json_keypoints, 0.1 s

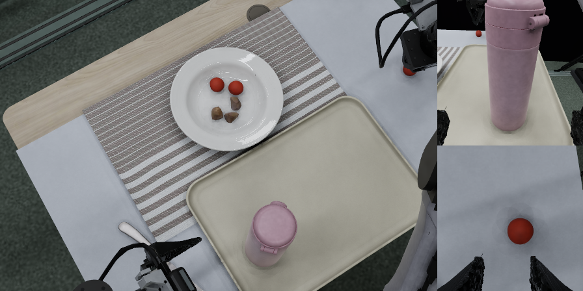R 359 -576 73, 19 -8 -98, -28 -96 3, 37. L 224 -57 130, 1 -99 -17, -100 -1 2, 94. Camera 116 -6 956, 30 -19 -93, -52 -85 0
{"right": {"points": [335.8, -565.9, 190.6, 366.9, -548.6, 72.5, 351.2, -603.1, 74.1]}, "left": {"points": [223.1, 61.7, 150.0, 167.0, -57.1, 131.0, 280.5, -56.1, 128.9]}}

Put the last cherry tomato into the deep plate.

{"right": {"points": [329.2, -575.4, 187.4, 362.6, -555.0, 70.5, 348.7, -609.9, 70.7]}, "left": {"points": [223.3, 61.7, 150.0, 167.0, -57.0, 131.1, 280.5, -56.2, 128.8]}}
